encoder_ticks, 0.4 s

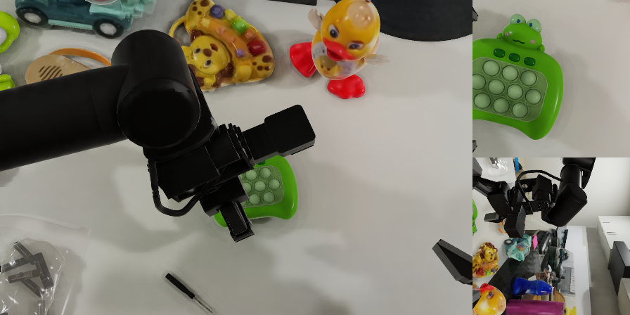R joints 19 -97 27 -116 -68 -43 28, 354 -224 254, 42 90 -9, 90 -43 0, 106. L joints -70 24 -82 -93 105 78 39, 377 15 52, 9 -14 -99, -87 -50 -1, 107. Camera 150 -26 954, 29 4 -96, 13 -99 0
2264,940,2351,727,1279,1556,2369,106,1253,2319,1119,989,3239,2932,2491,107

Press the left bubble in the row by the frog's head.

2264,940,2351,727,1279,1556,2369,106,1246,2441,1114,828,3135,2811,2384,59
